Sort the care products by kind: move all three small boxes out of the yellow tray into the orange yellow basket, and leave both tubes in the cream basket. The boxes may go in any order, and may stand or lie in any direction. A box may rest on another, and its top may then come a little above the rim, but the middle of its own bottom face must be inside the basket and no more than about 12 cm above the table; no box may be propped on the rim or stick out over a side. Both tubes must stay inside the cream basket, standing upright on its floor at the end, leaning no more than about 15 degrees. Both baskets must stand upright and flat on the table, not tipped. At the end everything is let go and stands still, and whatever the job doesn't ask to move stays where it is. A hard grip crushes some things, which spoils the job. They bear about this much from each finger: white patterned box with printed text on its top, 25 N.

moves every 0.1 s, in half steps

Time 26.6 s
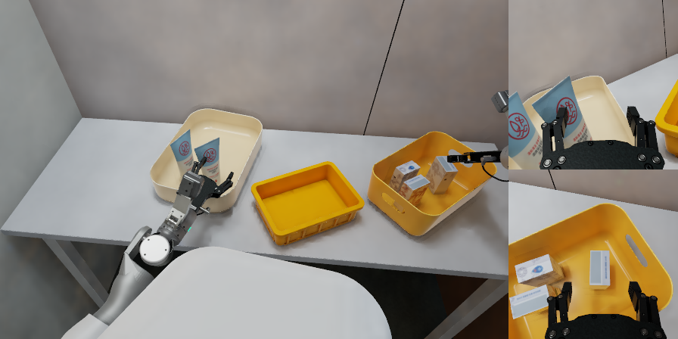C546 R633649408492571570599500512071e616609285 L477654406545491589586529459072e412665277

R502484493
hold
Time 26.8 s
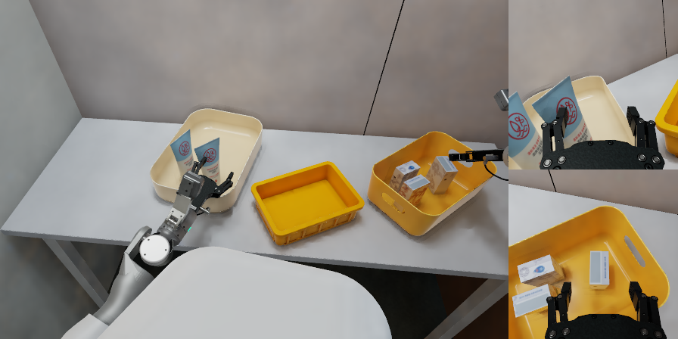C546 R633648407492570571599500512071e616609284 L477654406545491589586529459072e412665277

hold
hold
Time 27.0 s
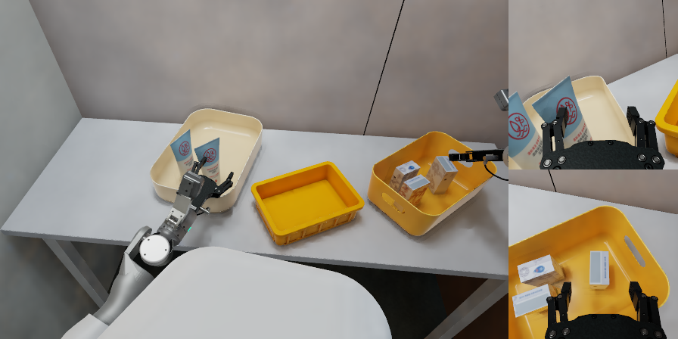C546 R633648407492570571599500512071e616609284 L477654406545491589586529459072e412665277

hold
hold
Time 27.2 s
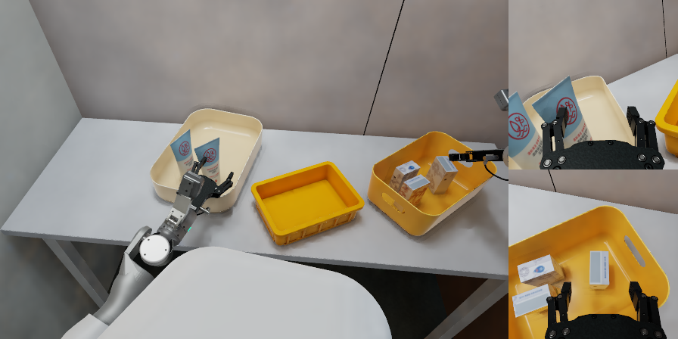C546 R633648407492570571599500511071e616609284 L477654406545491589586529459072e412665277

hold
hold
